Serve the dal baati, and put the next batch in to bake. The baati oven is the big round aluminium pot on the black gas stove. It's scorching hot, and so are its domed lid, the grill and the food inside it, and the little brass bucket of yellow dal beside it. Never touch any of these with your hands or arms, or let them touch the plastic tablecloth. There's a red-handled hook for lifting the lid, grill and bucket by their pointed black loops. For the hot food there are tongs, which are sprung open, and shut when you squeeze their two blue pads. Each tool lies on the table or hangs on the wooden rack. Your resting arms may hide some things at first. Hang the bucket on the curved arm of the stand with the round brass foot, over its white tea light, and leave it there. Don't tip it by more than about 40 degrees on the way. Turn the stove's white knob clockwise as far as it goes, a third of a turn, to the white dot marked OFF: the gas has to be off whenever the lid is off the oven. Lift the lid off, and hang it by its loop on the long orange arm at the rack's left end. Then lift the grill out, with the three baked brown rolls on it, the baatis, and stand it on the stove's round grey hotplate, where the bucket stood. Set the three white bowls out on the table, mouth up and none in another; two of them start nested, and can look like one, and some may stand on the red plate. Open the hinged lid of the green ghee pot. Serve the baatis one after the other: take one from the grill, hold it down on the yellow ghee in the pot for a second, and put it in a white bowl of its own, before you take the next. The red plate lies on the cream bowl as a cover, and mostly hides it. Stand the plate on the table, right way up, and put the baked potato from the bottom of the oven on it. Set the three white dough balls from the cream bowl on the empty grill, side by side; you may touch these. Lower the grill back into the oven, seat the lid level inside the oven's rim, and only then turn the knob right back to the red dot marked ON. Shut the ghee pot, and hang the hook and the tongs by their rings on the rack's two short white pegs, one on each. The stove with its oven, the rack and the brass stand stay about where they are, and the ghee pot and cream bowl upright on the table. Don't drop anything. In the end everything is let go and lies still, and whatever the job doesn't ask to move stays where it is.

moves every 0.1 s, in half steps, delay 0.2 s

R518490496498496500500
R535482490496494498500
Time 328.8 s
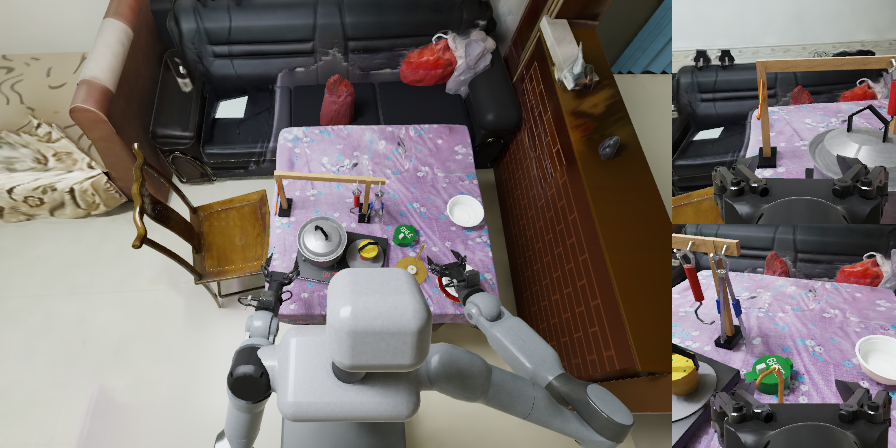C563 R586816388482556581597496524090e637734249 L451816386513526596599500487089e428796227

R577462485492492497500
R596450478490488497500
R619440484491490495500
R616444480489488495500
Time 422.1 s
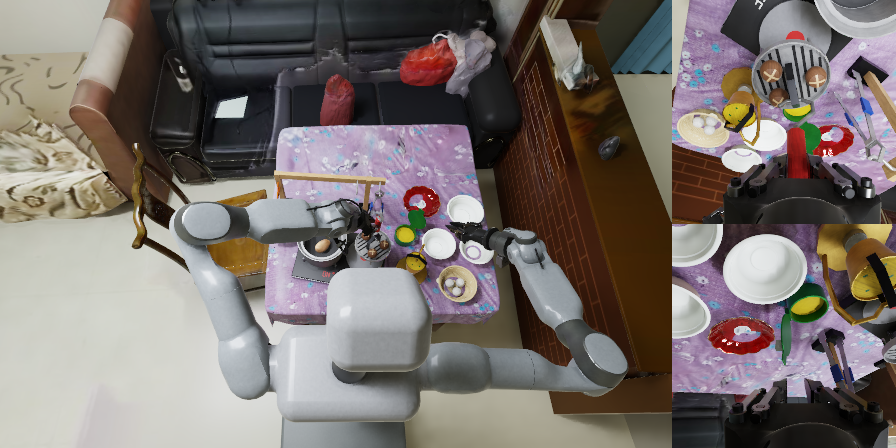C563 R596808412449562560418486445022e643731278 L530788401549581532450496586022e419685349

L490540497
L492534499500496500490
L490524501
L496522497
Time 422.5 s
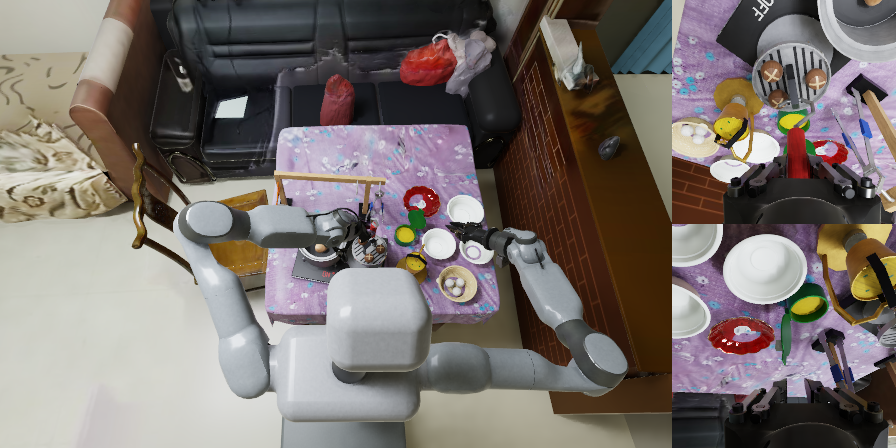C563 R596808412449562560418486445022e643731278 L527796401547581534446497584022e418690352

L498522498
L498522496
L498516500e495520509
L498516500e495522509
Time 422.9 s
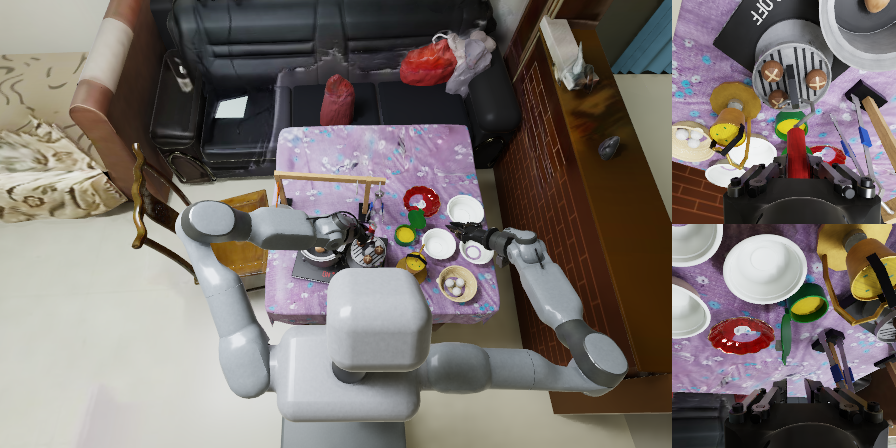C563 R596808412449562560418486445022e643731278 L527800400547582533445497584022e418693353

L502516500
L502514502
L500510502
L498506502
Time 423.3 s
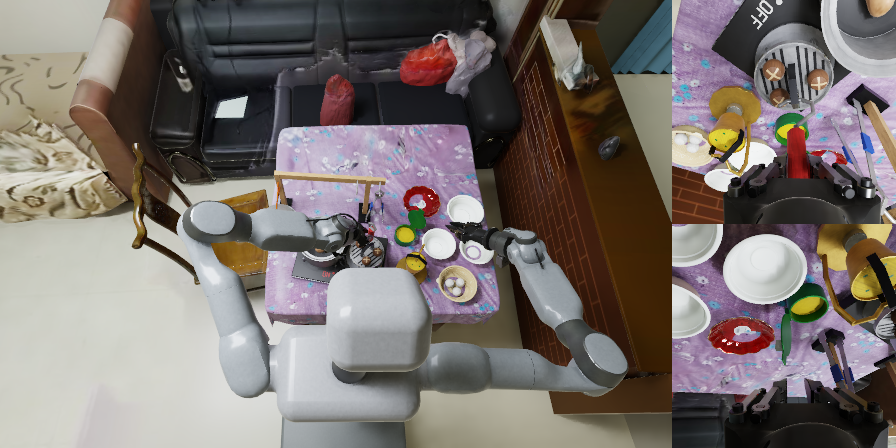C563 R596808412449562560418486445022e643731278 L527803400547582534445497584022e418695354

L498506500
L498506500
L498506500
L498504500
L498504498
L498504498
L498504498
L498504498
L498504498
L500504498
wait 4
L498516500
L496530502
L484528516
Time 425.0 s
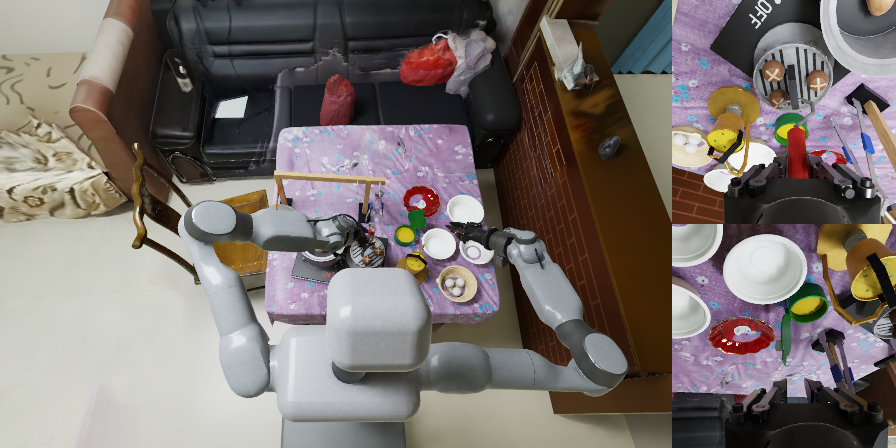C563 R596808412449562560418486445022e643731278 L527804400547581534446496584022e418696355

L474516531
L465504545
L461500547
L446472535500502500490e452494474
